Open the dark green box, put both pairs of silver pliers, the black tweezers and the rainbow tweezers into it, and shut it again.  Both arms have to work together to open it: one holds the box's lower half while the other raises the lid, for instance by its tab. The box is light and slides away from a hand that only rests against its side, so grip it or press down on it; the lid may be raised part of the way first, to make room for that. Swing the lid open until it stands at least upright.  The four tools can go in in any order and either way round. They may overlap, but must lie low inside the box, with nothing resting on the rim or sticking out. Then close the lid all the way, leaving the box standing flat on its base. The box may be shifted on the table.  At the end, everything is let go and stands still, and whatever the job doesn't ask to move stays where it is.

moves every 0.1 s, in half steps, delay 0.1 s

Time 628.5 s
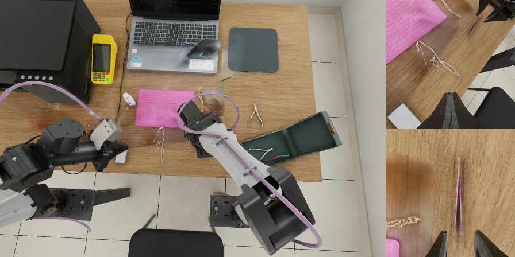C576 R510690280509600498511497401022 L448659275568571518557464427000

R496552501506502503500
R493532509507502505500
R495524507505502505500
R498518502
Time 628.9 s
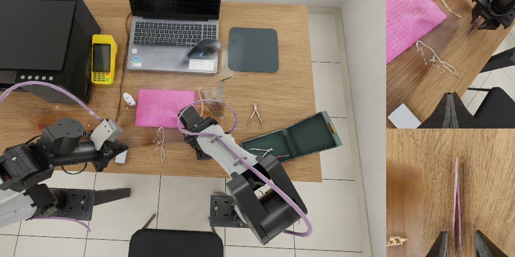C576 R509697279509600499510498401022 L448659275568571518557464427000

R501514496
R503510494
R503510492
R503508492
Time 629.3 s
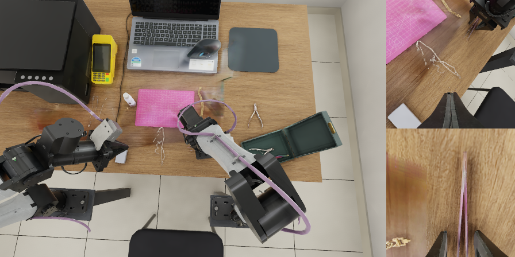C576 R509698280508600500510499401022 L448659275568571518557464427000

R501506496
R501506496
R501506496
R501506496500502500495
R501506496500502500495
R501504496500500500490
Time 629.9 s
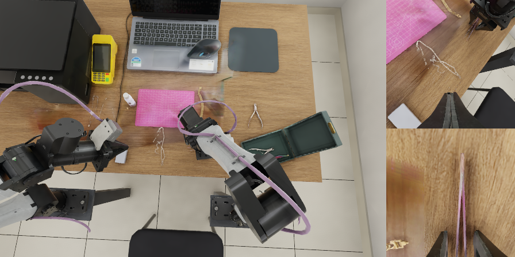C576 R509698280508600500510499400020 L448659275568571518557464427000

R503504494500500500491
R501504494500500500492
R501500494498500500494
R501500494498500500495
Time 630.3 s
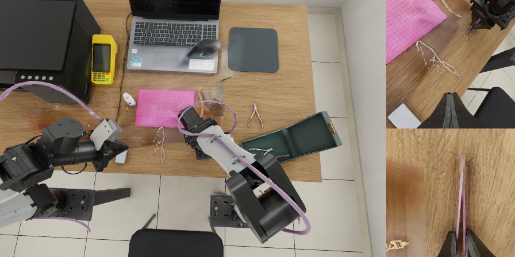C576 R509698280508600500509499400008 L448659275568571518557464427000

R501498496498500500495
R503498494
R501498494
R501498494
R501500494
R501484494498500500505
R501468494
R503440494
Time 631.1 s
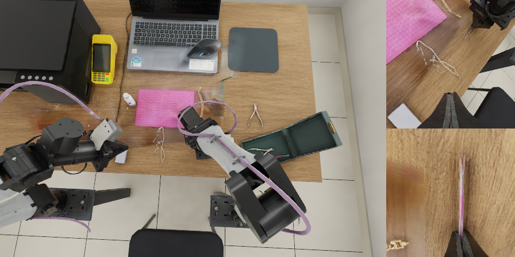C576 R509698279509600499509499400002 L448659275568571518557464427000

R499414504
R512398512505496505500
R533400509504496503500
R580428506498490500500
